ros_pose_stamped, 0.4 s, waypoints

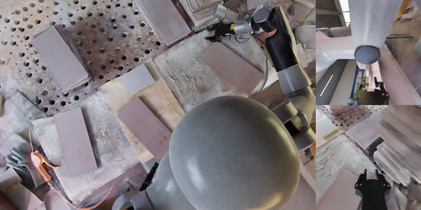R 436 -361 74, 46 49 -74, 72 -69 0, 34. L 55 141 58, 51 -86 0, 0 0 -100, 35. Camera 134 84 1100, 13 -8 -99, -50 -87 0
right_pose: {position: {x: 0.4363, y: -0.3609, z: 0.0740}, orientation: {x: -0.858, y: -0.368, z: -0.330, w: 0.143}}
right_gripper: {position: 0.0345}
left_pose: {position: {x: 0.0552, y: 0.1410, z: 0.0579}, orientation: {x: -0.186, y: 0.681, z: -0.683, w: 0.187}}
left_gripper: {position: 0.0348}

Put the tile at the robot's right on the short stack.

right_pose: {position: {x: 0.4355, y: -0.3613, z: 0.0655}, orientation: {x: -0.859, y: -0.367, z: -0.329, w: 0.142}}
right_gripper: {position: 0.0339}
left_pose: {position: {x: 0.0550, y: 0.1410, z: 0.0580}, orientation: {x: -0.186, y: 0.681, z: -0.683, w: 0.188}}
left_gripper: {position: 0.0339}
